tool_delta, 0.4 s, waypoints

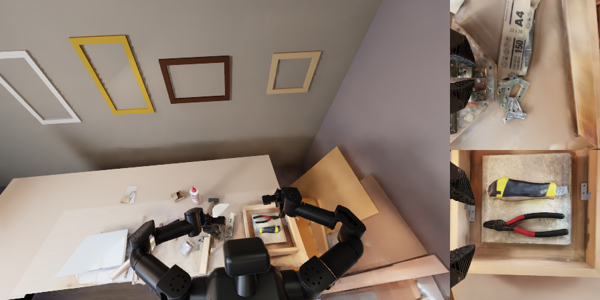R 326 1167 487, 4 100 0, -9 1 100, 56. L -77 1278 391, 33 94 -2, -6 0 -100, 22. Camera 1336, -2 75 66, 100 2 0

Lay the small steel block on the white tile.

R500500500500500501499 L497501478500500500500
